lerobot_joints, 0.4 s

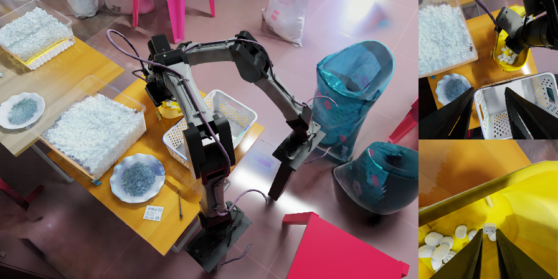R joints 20 137 112 -44 6 -26, 520 -52 54, 38 3 -92, 66 -71 25, 20. L joints -25 97 97 -65 -6 -12, 368 78 244, 41 -8 -91, -20 -98 -1, 49. Camera -156 429 961, 36 -39 -84, -74 -68 0
{"right_j1.pos": 20.5, "right_j2.pos": 136.8, "right_j3.pos": 112.0, "right_j4.pos": -43.5, "right_j5.pos": 6.1, "right_j6.pos": -25.7, "right_grip.pos": 23, "left_j1.pos": -25.0, "left_j2.pos": 97.2, "left_j3.pos": 96.8, "left_j4.pos": -65.3, "left_j5.pos": -5.8, "left_j6.pos": -11.9, "left_grip.pos": 54}

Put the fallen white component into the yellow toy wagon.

{"right_j1.pos": 20.5, "right_j2.pos": 136.5, "right_j3.pos": 111.2, "right_j4.pos": -43.1, "right_j5.pos": 6.1, "right_j6.pos": -25.6, "right_grip.pos": 42, "left_j1.pos": -25.0, "left_j2.pos": 97.2, "left_j3.pos": 96.8, "left_j4.pos": -65.3, "left_j5.pos": -5.8, "left_j6.pos": -11.9, "left_grip.pos": 55}
